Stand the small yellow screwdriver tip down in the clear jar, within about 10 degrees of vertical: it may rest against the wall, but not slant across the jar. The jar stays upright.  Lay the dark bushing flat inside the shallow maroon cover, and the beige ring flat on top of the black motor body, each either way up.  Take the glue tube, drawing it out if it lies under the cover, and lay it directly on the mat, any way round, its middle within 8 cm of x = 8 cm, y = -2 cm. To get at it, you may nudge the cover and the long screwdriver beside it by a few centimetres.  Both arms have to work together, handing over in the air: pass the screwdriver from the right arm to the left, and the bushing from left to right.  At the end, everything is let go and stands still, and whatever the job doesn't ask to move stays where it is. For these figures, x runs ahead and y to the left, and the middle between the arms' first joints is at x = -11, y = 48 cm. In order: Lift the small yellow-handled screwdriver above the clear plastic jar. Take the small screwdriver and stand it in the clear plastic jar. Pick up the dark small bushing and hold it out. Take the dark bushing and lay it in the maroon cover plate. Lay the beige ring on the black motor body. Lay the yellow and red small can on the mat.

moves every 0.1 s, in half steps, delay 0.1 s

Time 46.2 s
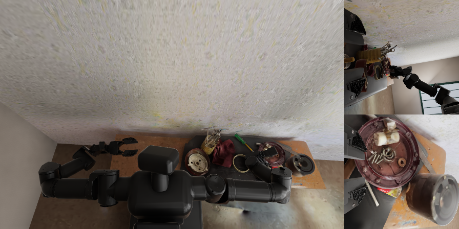C558 R667825354566574515521501402032e621714290 L448772362599505510509518402041e359722299

R437516466
R433518469499498498500
R435518468
R434520464
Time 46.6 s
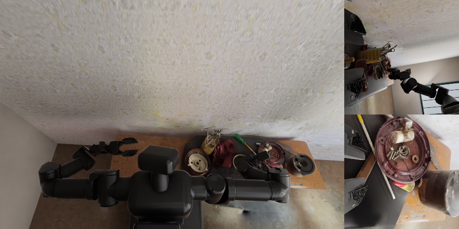C558 R655828348568572515521501402032e621715292 L448772362599505510509518402041e359722299

R435518466
R459512478
R464512481498500499500
R466508481
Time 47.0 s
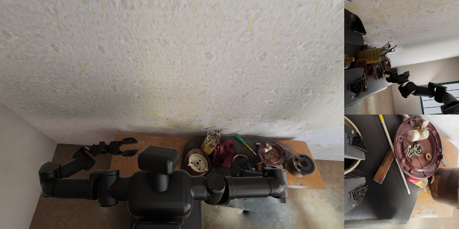C558 R647830344568571515520501402032e620717296 L448772362599505510509518402041e359722299

R457512479
R479508483
R482508486
R482504488
